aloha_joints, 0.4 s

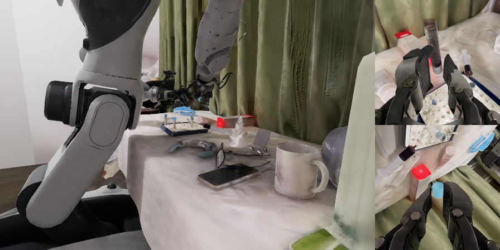R joints -4 -31 -37 -118 -154 -4 -3, 287 -66 168, 20 73 -65, -31 68 67, 13. L joints 108 -60 -62 -93 79 -6 36, 306 119 166, 80 -60 0, -60 -80 1, 12. Camera -143 -942 259, 38 90 -21, 92 -39 0
[1.879, -1.048, -1.087, -1.618, 1.386, -0.103, 0.634, 0.10, -0.076, -0.540, -0.651, -2.054, -2.684, -0.077, -0.046, 0.11]

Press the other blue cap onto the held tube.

[1.879, -1.048, -1.087, -1.618, 1.386, -0.103, 0.634, 0.00, 0.064, -0.839, -0.991, -1.995, -3.063, 0.061, 0.545, 0.00]
